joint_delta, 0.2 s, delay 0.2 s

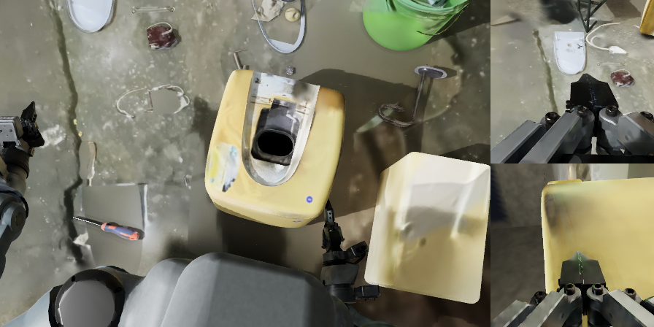R joints -77 32 -38 112 139 43 -47, 296 -147 289, 95 29 -16, -15 -4 -99, 0. L joints 149 -45 -85 -122 -72 -2 -7, 337 568 433, 88 24 -42, 26 -97 0, 0. Camera 104 17 1443, 20 5 -98, 23 -97 0

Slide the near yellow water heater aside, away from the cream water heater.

R500496503502502499503500
